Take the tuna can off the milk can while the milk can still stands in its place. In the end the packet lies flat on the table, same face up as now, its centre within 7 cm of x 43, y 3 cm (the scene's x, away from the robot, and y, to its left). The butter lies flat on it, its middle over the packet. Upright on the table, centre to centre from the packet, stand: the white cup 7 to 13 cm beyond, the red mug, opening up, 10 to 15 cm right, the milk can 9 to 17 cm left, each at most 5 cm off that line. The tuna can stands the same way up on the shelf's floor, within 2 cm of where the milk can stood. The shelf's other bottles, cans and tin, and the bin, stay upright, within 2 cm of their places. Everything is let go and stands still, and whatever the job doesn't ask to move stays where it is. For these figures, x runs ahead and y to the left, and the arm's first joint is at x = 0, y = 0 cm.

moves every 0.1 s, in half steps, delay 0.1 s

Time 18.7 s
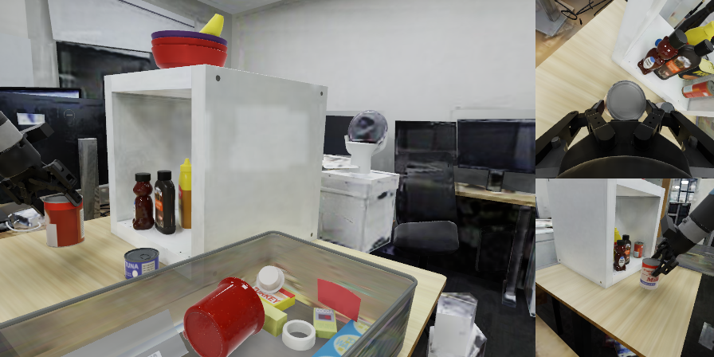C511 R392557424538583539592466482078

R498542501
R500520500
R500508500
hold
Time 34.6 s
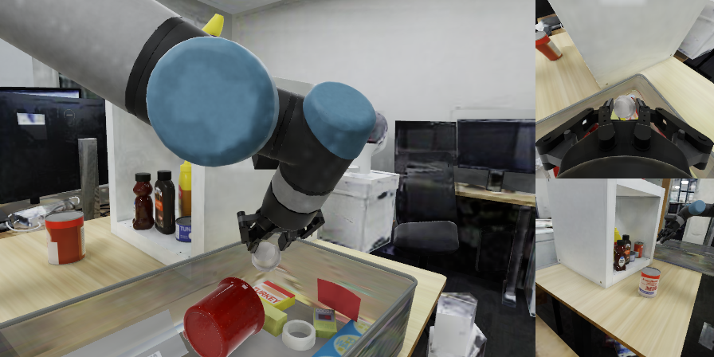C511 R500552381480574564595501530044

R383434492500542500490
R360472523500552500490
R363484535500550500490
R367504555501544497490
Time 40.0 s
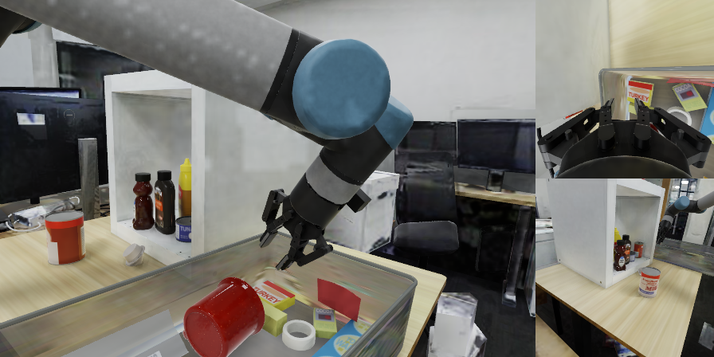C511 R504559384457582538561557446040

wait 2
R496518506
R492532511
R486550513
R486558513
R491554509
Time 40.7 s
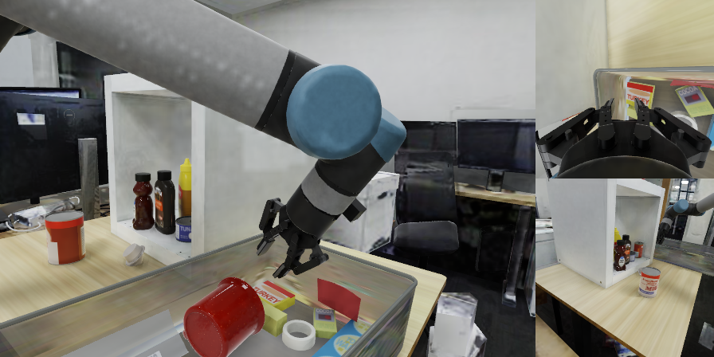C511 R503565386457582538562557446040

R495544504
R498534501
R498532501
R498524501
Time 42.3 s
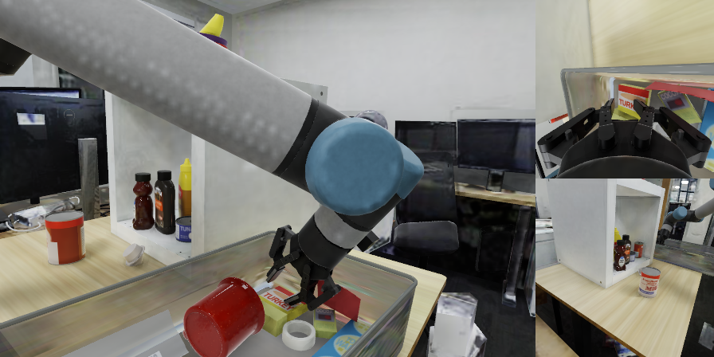C511 R508573381457582538561558446040

R505454496491504491500
R504464494474506473500
R505476496460508457500
R505492496451508448539
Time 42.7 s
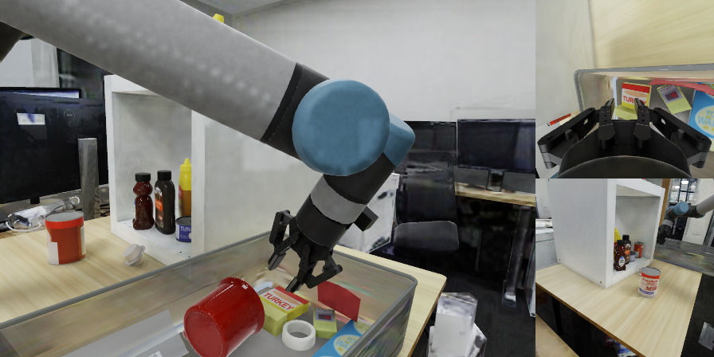C511 R509567381466589531565546439040

R505496497452508450539
R503502496462506463537
R501500497474506473524
R501498497489502487512
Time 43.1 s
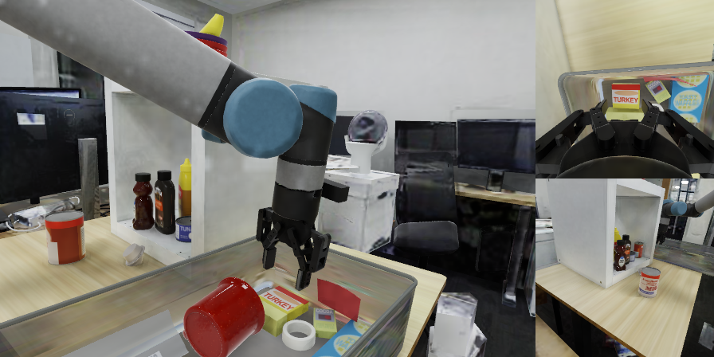C511 R509568380493600506570509429073

R500496500495500494500
R500496500
R500496500
R500496500
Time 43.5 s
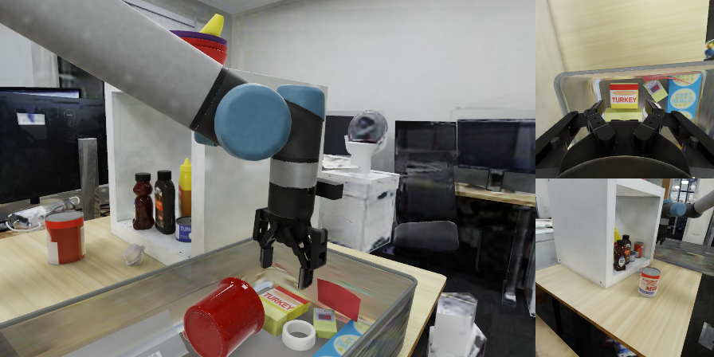C511 R509568380497600502570504428079

R500496500
R500496500
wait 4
R501522502503500501500
R499546503504500505500
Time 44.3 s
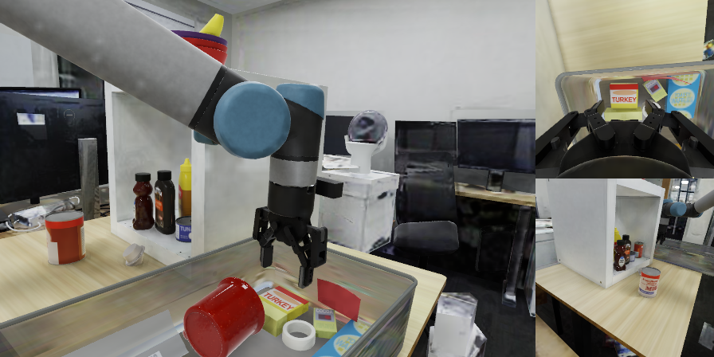C511 R509568380497600502570503428079

R497562504504498505500
R498562501
R499552498
R499544498
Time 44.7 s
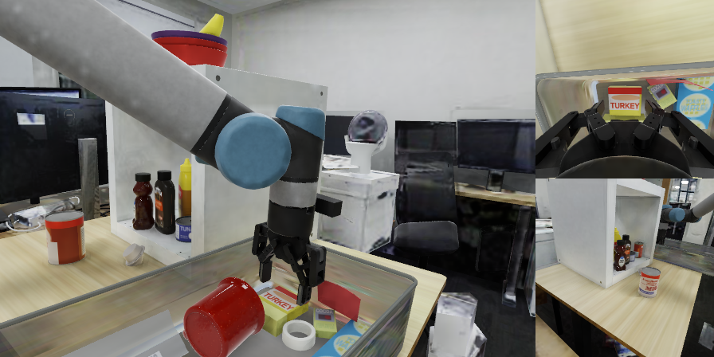C511 R509576381496600504570506429079

R499528498
R499518498
R499506498502500504460
R499500498501500502460
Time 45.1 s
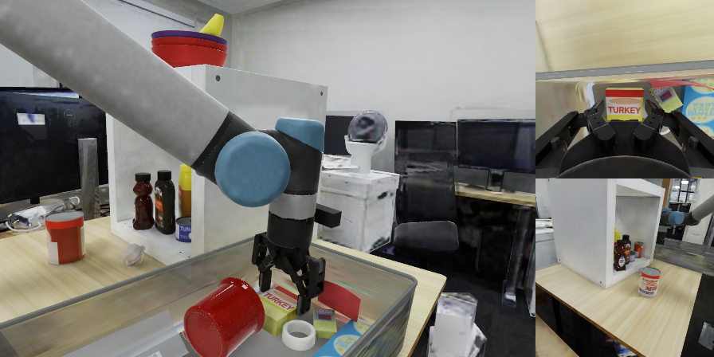C511 R509580381496600504570506429078

R501502497501500502460
R501504497500500500460
R501504497501500502460
R501504497501500502460
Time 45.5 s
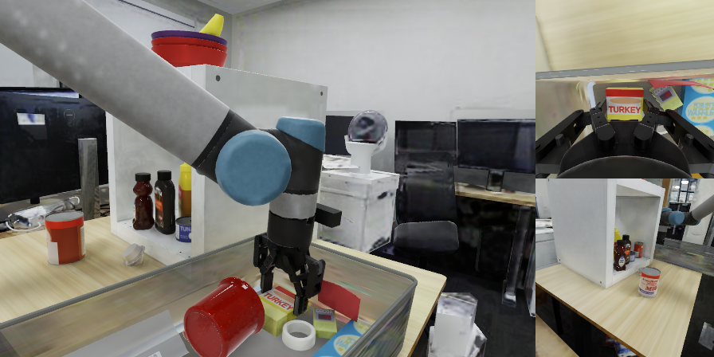C511 R509580381495600505570507429067

hold
hold
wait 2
R502482499
R502460499
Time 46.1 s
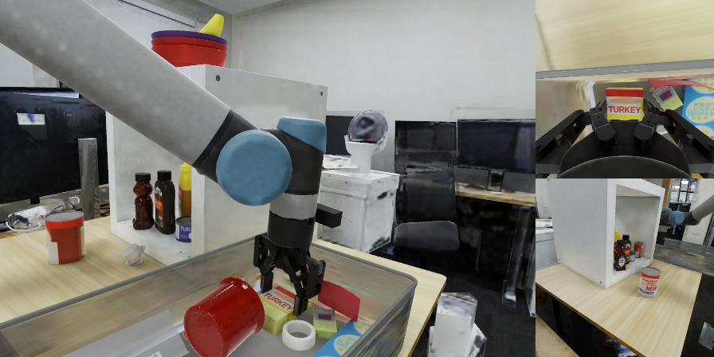C511 R509579381495600505570507429067

R495420494499498498490
R489398487498494496490
R471376472497486495490
R459374460495480494490
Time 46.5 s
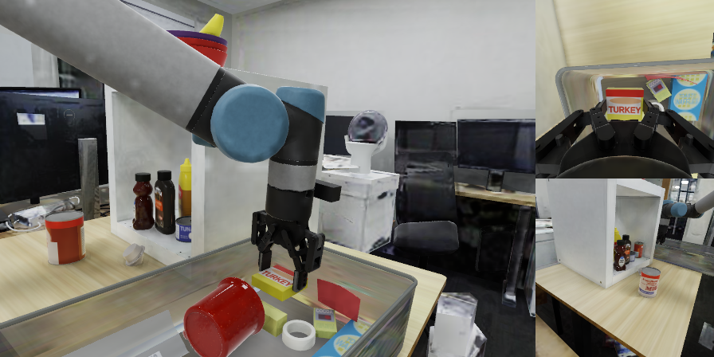C511 R507566379495600504572506431067

R427388449494480492490
R404410448495482494490
R376450451498490496490
R368476457499494498490
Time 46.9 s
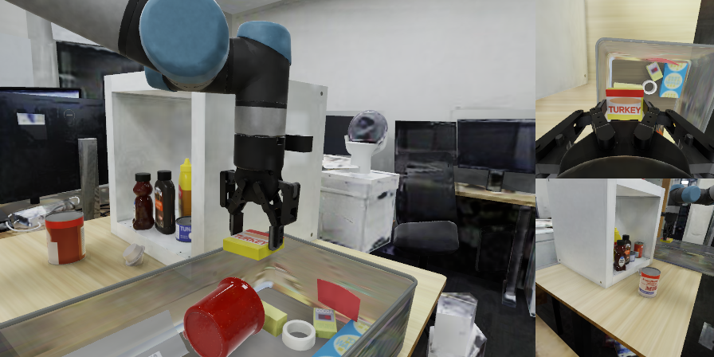C511 R494548371499600501580501440067

R359502461
R359506466
R358514486
R360516503
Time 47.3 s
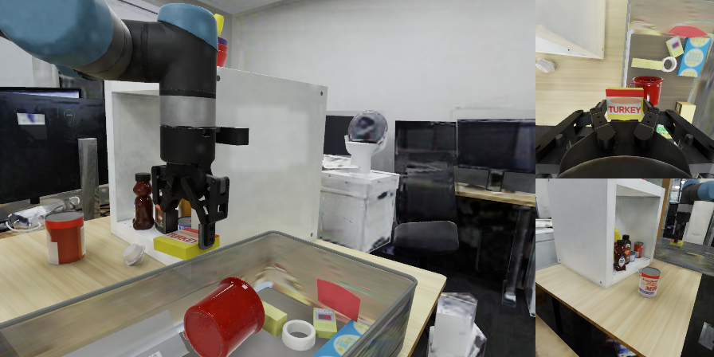C511 R469547365500600500581501441067

R369522541
R378524565
R393528596
R403530607
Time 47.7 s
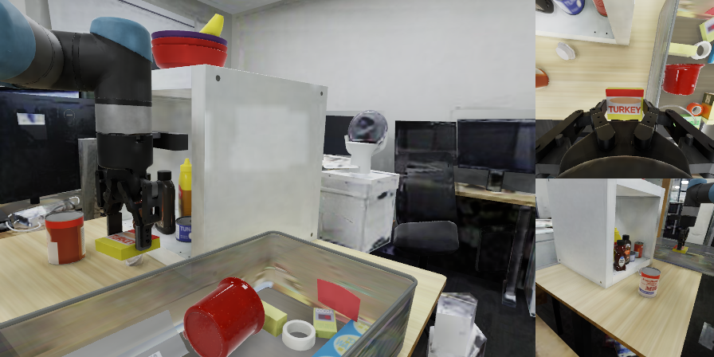C511 R446551373500600500581501441067

R412530613
R414534612
R420546601
R426558591
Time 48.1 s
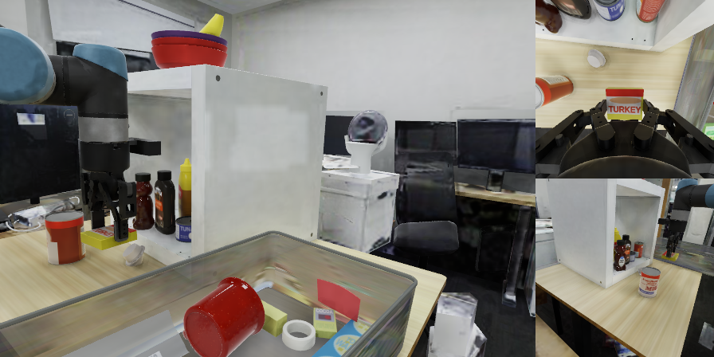C511 R430557392500600501581500441067

R440578564
R451588546
R467586523
R476572516
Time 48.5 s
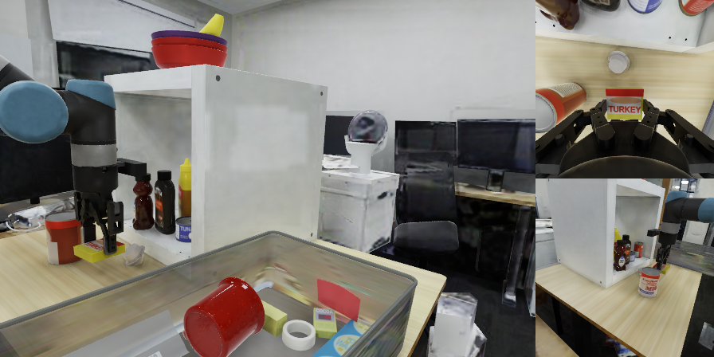C511 R420570404500600501581500441067

R487554506
R492544502
R497524499
R497512499
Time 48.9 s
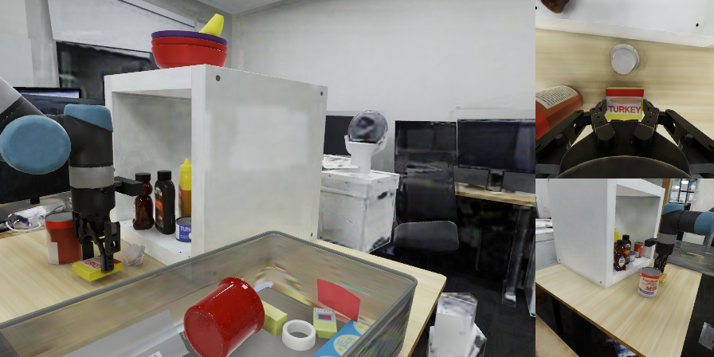C511 R418579405500600501581500441067

R497504499
hold
hold
hold
R500500500500500500518
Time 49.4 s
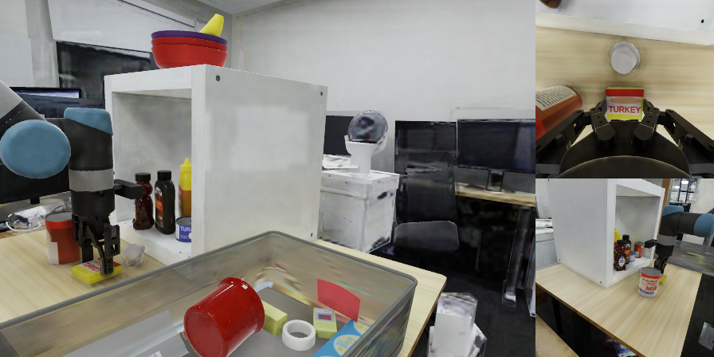C511 R417580405500600500581500441067

R500500500500500500518
R500500500500500500518
R500500500500500500511
hold
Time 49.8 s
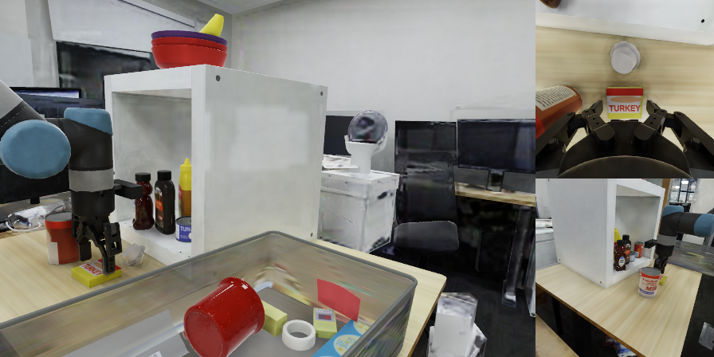C511 R417580405500600500581500441085

hold
R500476500
R500454500
R515416486501500502500
R533398471503500505500
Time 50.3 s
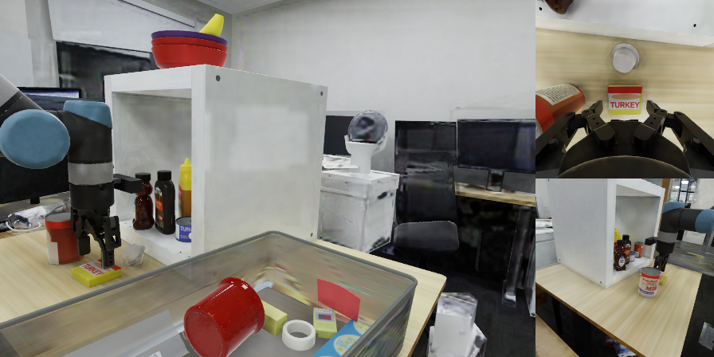C511 R417575405499600500581501441085

R565404438505500511500
R588426416509500514500
R604446399510500515500
R607448400510500515500
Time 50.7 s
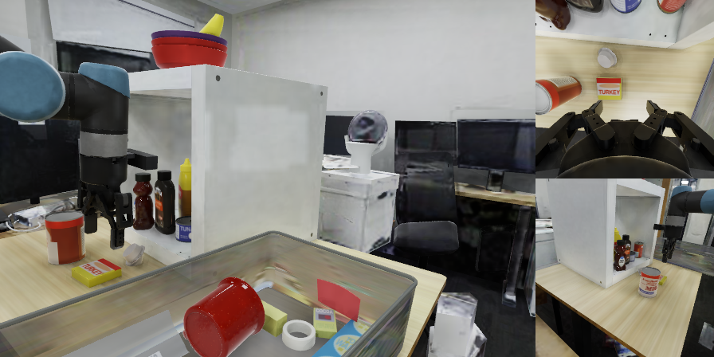C511 R428561393492600503580508441085

R607452400509498518500
R609452399507498519500
R615458403500496522500
R620462407492494526500
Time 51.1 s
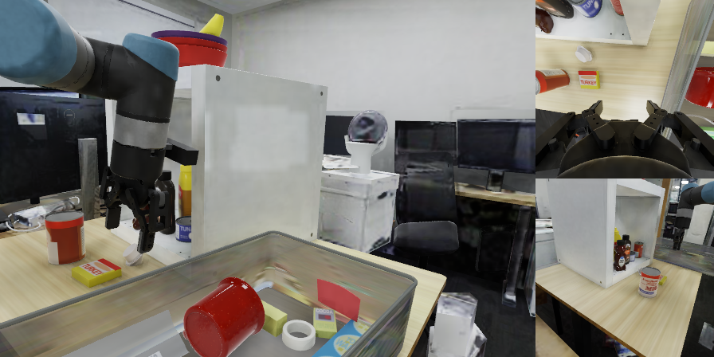C511 R447552375480598507579520443085

R629472418481488534500
R634476423473484537500
R641484432464480540500
R642486436458478542500
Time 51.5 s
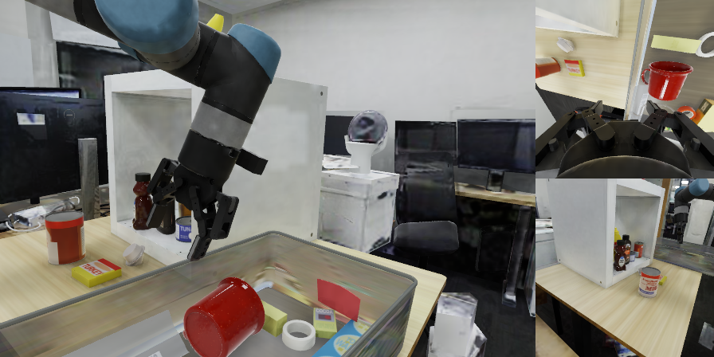C511 R469548361460591493578530446085

R631508459461480539500
R620524478467484533500
R578538505484490517500
R548538517493496508500
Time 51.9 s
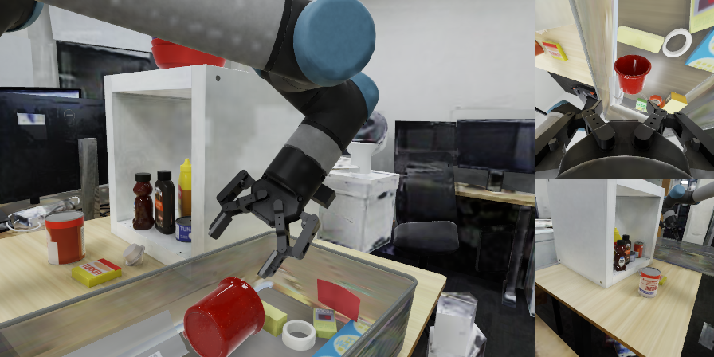C511 R492549354443576468577535447085

R512524516
R508510507
hold
hold
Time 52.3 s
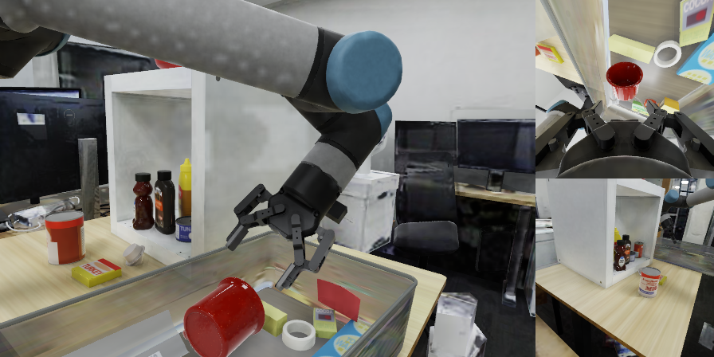C511 R496553356442574466577536447085

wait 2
R492516497
R481534493500498500500
R470554488500496500500
R466558485
R470554492501496497500
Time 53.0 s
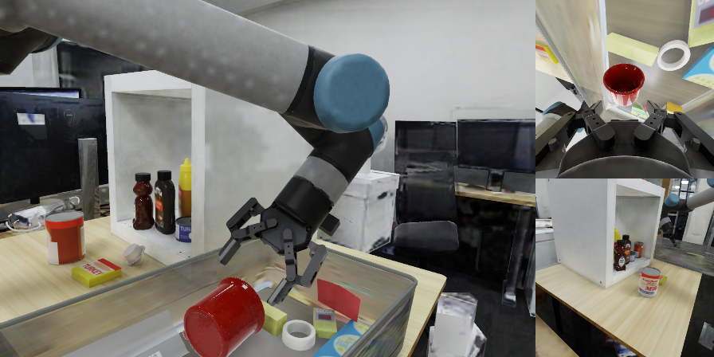C511 R492560355442574465578536448085

R477544498
R486532502
R487526502
R490524503
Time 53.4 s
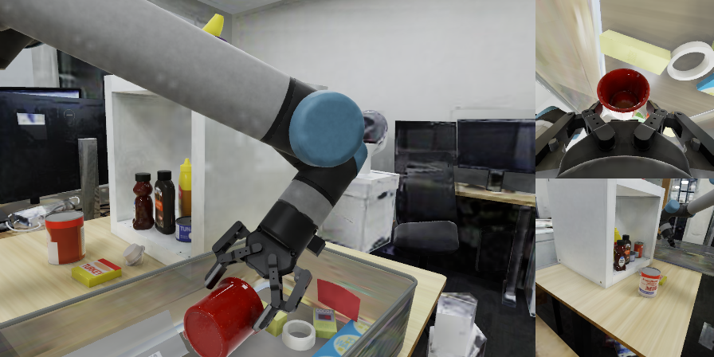C511 R488569354444575465579536450085

R488526503
R493516503
R495508503
R498502501501500502460
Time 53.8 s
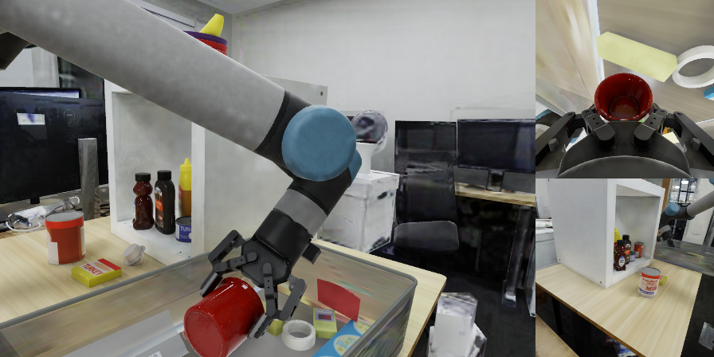C511 R487572355444575465579535450085

R501502502501500502460
R501502502500500500460
R501500502498500501460
R498500501500500500460
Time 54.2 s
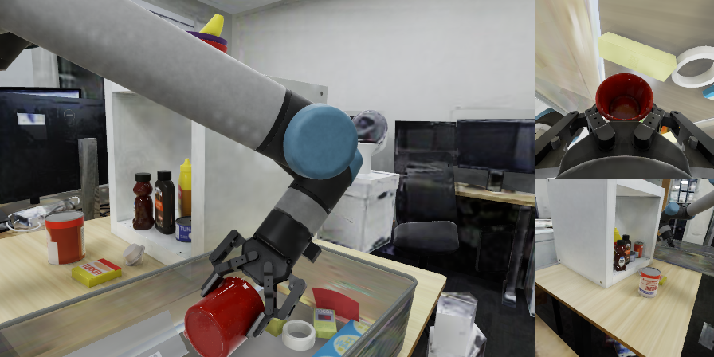C511 R487571355444575465579536450079

R500498500501500502460
hold
hold
hold
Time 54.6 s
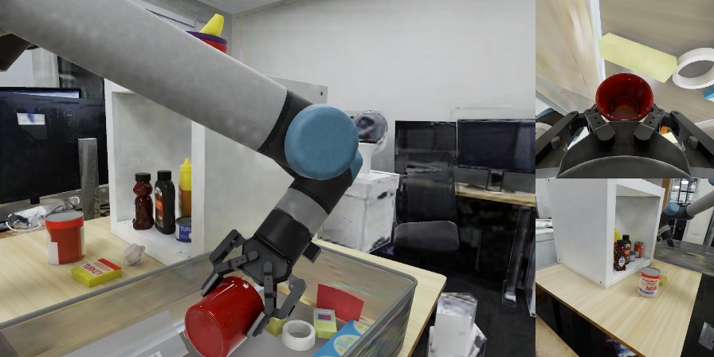C511 R487571355443574465579536450079

hold
R505480496
R509460491
R509424487506506488490
R506402484512510479490
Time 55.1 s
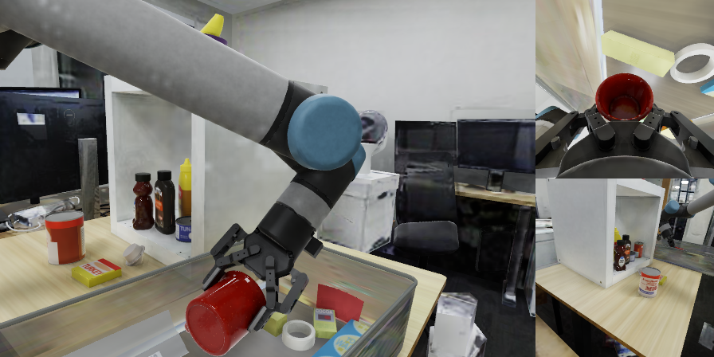C511 R488567354443575465579536450079

R489382486527518458490
R477378489536522445490
R453392509548520435490
R444410527551514436490
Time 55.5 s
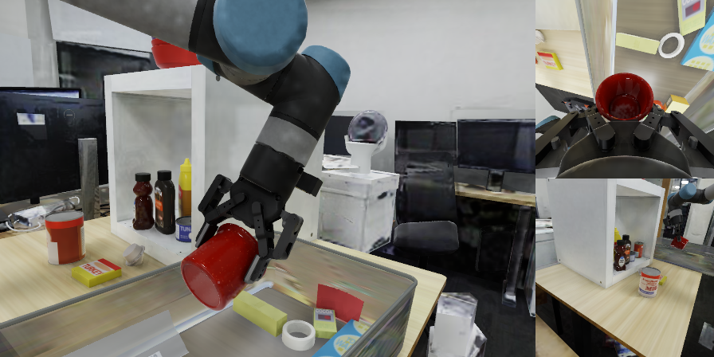C511 R485548353462591484581524446079

R422446555555500438490
R412468571556494440490
R399496586557486444490
R397510590560486445490
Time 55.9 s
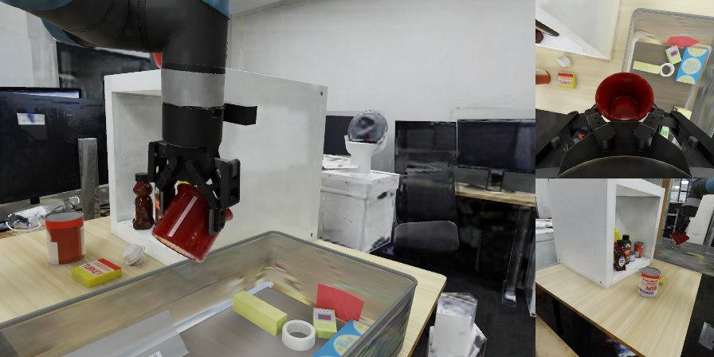C511 R472539363499598518587510451079

R398534589560486454490
R398550584561486460490
R409570575555488471490
R416582565550488476490
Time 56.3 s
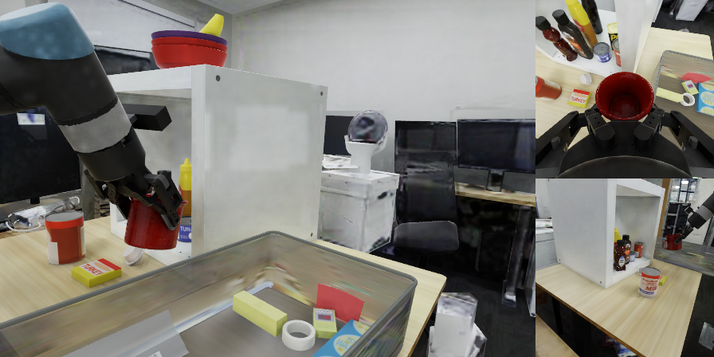C511 R453546378522582554592501461079

R445594542533494486490
R467600525521496492490
R490588507507498497490
R495576503
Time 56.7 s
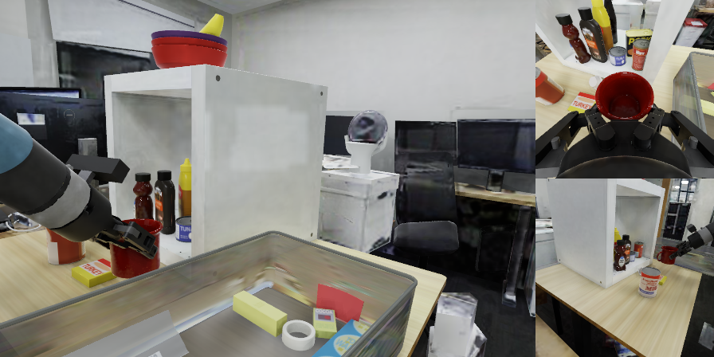C511 R444562386526567570594500465078

R499552498
R500542500
R500520500
R498510501
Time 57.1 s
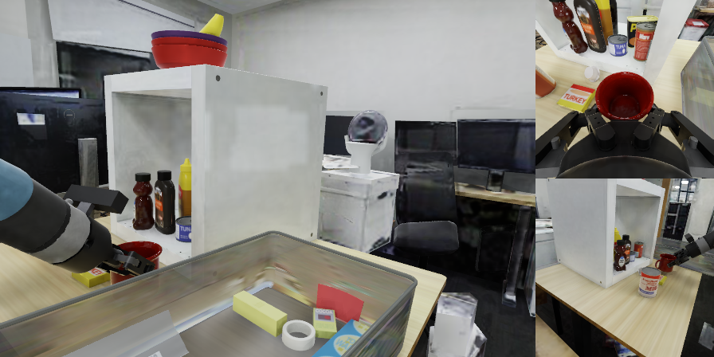C511 R444572386526566570594499466078

hold
hold
R498500501501500502514
R497500499501500502507
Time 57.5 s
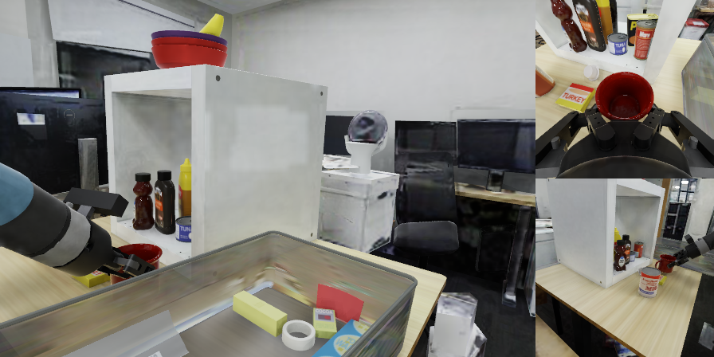C511 R444572386526566570594500466078

R499500498500500500507
hold
hold
hold
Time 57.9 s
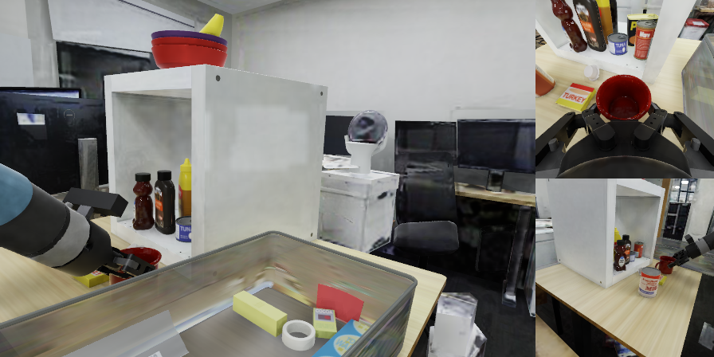C511 R444572386526566570594500466085

hold
R493496481
R485492460
R475486434
R472482423
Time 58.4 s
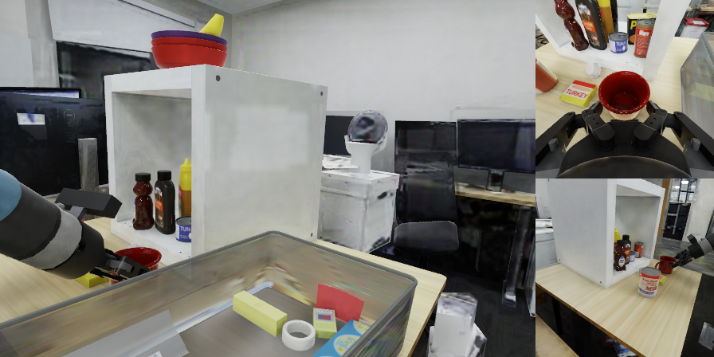C511 R442572381526566570594500466085

R477442433492494502500
R484404452482488504500
R514374473469474506500
R536374478462464505500
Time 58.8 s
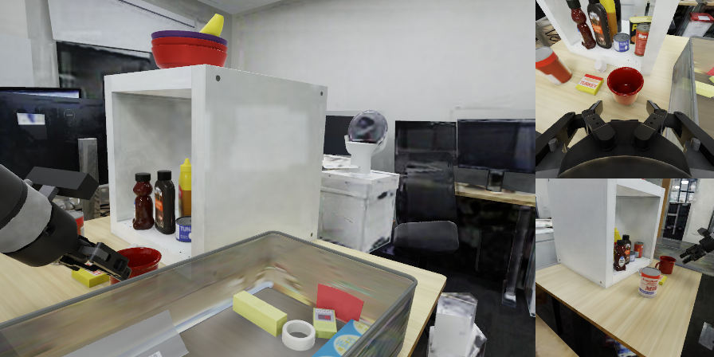C511 R438561371521571567595500470085

R584410482456448501500
R609444481455438499500
R632478483454432497500
R634484484454430496500
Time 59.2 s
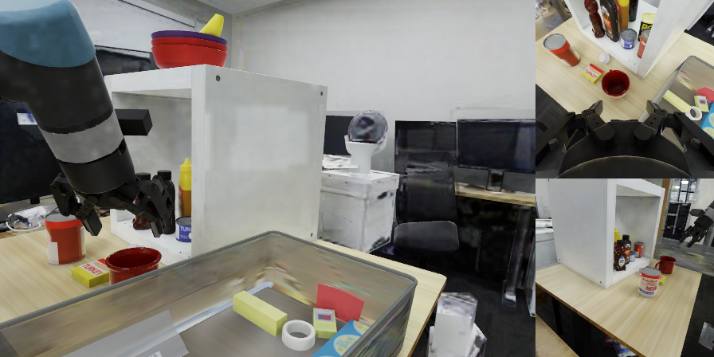C511 R453546367501587549600497502085

R637494490455430489500
R641498492455430486500
R638512500460432481460
R637522503462434481460
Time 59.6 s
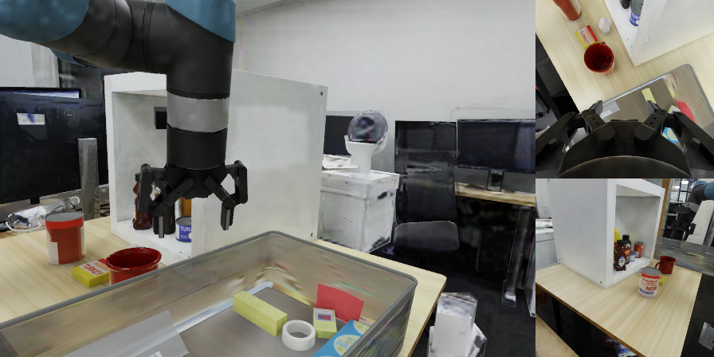C511 R477544365492597521589498545083

R614552512470446483463
R597572518477458484478
R560592524488478493493
R541594525493488495500
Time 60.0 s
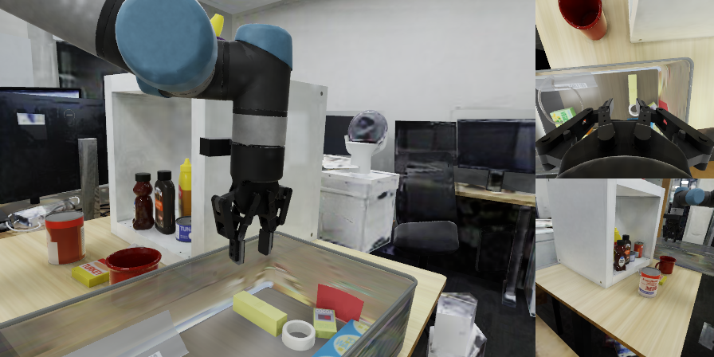C511 R497554366499600502571500571045

R518578520
R514560515
R506530508
R503516505
